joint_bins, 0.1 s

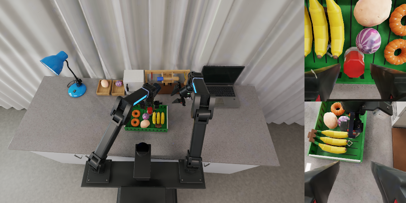R joints -5 129 103 -70 -38 78, 418 -177 185, -3 62 -79, 100 7 1, 55. L joints -34 148 120 -63 -1 -34, 400 -23 72, -1 1 -100, 0 100 1, 55. Camera -133 -39 1094, 50 0 -86, 0 -100 0

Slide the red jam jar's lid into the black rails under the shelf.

128 128 128 128 128 128 172 128 129 127 130 128 128 170
